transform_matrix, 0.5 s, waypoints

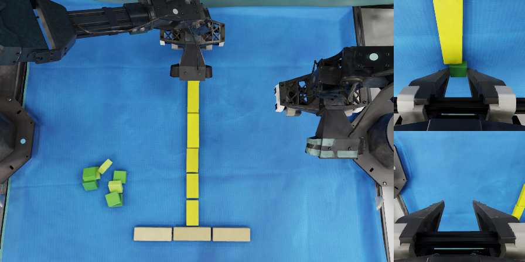R 41 -220 164, 0 -1 -100, 0 100 -1, 47. L 260 6 18, 20 2 -98, 0 100 2, 26. Camera -158 8 801, 23 -2 -97, 0 -100 2
right matrix: -1.000 0.004 0.004 0.041 0.004 1.000 -0.012 -0.220 -0.004 -0.012 -1.000 0.164; gripper: 0.047
left matrix: -0.979 0.005 0.203 0.260 0.009 1.000 0.022 0.006 -0.203 0.023 -0.979 0.018; gripper: 0.026

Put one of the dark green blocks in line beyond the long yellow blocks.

right matrix: -1.000 0.003 0.004 0.041 0.003 1.000 -0.011 -0.220 -0.004 -0.011 -1.000 0.165; gripper: 0.048
left matrix: -0.978 0.003 0.207 0.261 0.005 1.000 0.009 0.003 -0.206 0.010 -0.978 0.023; gripper: 0.014
